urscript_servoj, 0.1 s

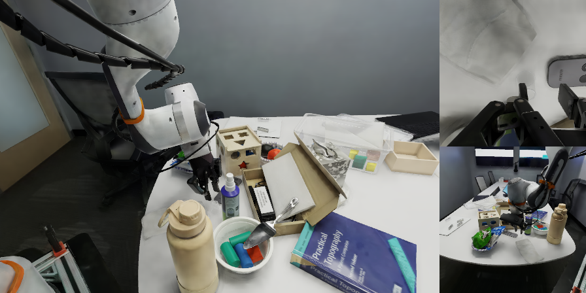R joints -11 20 24 -138 -47 148 133, 466 90 60, 6 -23 -97, 99 17 2, 41. Camera 122 -326 565, 58 62 -53, 71 -70 -5
servoj([-0.2003, 0.3485, 0.4129, -2.4100, -0.8172, 2.5906, 2.3192])
rq_move(137)

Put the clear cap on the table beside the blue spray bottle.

servoj([-0.2391, 0.0824, 0.5373, -2.4783, -0.5125, 2.4492, 2.0858])
